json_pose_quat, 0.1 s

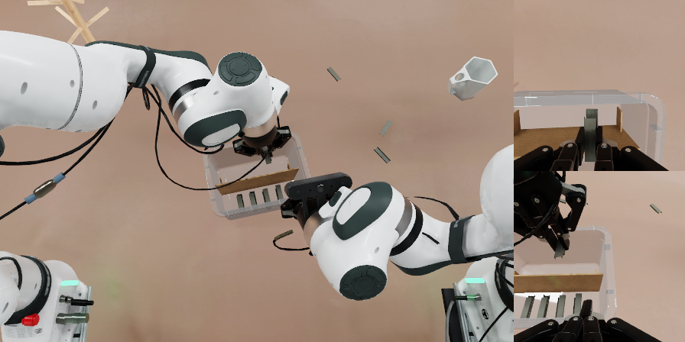R 196 -72 150, 65 14 -74, 20 -98 -1, 0. L 304 6 126, 2 -14 -99, 21 -97 14, 16. Camera -93 20 1037, 36 1 -93, -1 -100 -1
{"right": {"position": [0.196, -0.072, 0.150], "rotation": [0.042, -0.929, -0.094, -0.355], "gripper": 0.000}, "left": {"position": [0.304, 0.006, 0.126], "rotation": [0.071, 0.992, 0.106, 0.002], "gripper": 0.016}}

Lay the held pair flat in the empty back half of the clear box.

{"right": {"position": [0.195, -0.068, 0.136], "rotation": [0.040, -0.930, -0.096, -0.351]}, "left": {"position": [0.305, -0.006, 0.082], "rotation": [0.077, 0.991, 0.105, -0.002], "gripper": 0.000}}
